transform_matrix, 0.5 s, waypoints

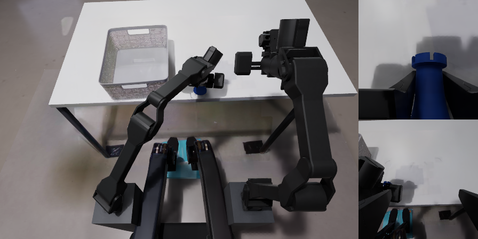R 352 -247 275, 78 2 -62, 1 -100 -2, 86. L 483 -87 27, 54 -8 -84, -14 -99 1, 26. Camera -130 -9 748, 51 2 -86, 0 -100 -2
right matrix: 0.625 0.007 0.781 0.352 -0.008 -1.000 0.016 -0.247 0.781 -0.017 -0.624 0.275; gripper: 0.086
left matrix: 0.833 -0.136 0.536 0.483 -0.110 -0.991 -0.081 -0.087 0.542 0.009 -0.840 0.027; gripper: 0.026

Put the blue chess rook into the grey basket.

right matrix: 0.623 0.005 0.782 0.352 -0.010 -1.000 0.014 -0.247 0.782 -0.017 -0.623 0.276
left matrix: 0.828 -0.134 0.544 0.472 -0.101 -0.991 -0.089 -0.082 0.551 0.019 -0.834 0.057; gripper: 0.000
